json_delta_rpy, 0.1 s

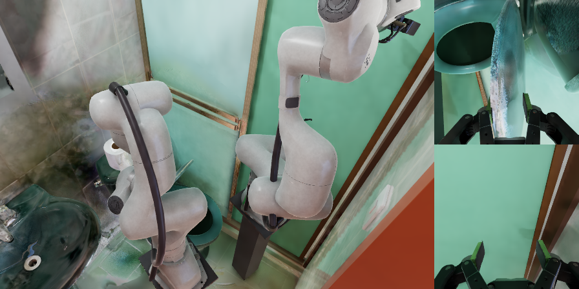R -143 -377 832, 7 -94 -34, -100 -7 0, 87. L 315 98 -37, 31 -62 -72, 93 6 35, 49. Camera -431 428 1137, 51 -46 -73, -63 -78 5

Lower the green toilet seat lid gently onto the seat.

{"left": {"position": {"x": -9.5, "y": -4.0, "z": -12.2}, "rotation": {"roll": 0.3, "pitch": -1.5, "yaw": -3.9}, "grip": 0.73}}
